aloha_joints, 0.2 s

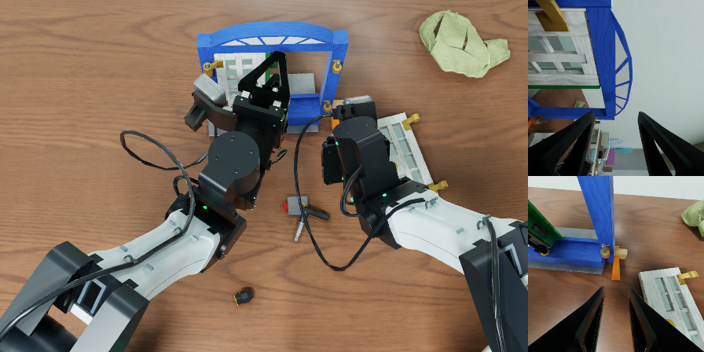R joints 27 102 44 15 15 13, 404 -96 70, 74 9 -66, 12 -99 0, 29. L joints -36 97 43 55 -17 -90, 422 19 250, 95 -30 1, -1 -1 100, 56. Camera 34 36 901, 34 0 -94, 0 -100 0
[-0.623, 1.684, 0.745, 0.954, -0.295, -1.569, 0.61, 0.477, 1.789, 0.775, 0.259, 0.255, 0.235, 0.32]

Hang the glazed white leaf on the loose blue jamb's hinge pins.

[-0.623, 1.684, 0.745, 0.954, -0.295, -1.569, 0.61, 0.435, 1.760, 0.818, 0.179, 0.219, 0.205, 0.79]
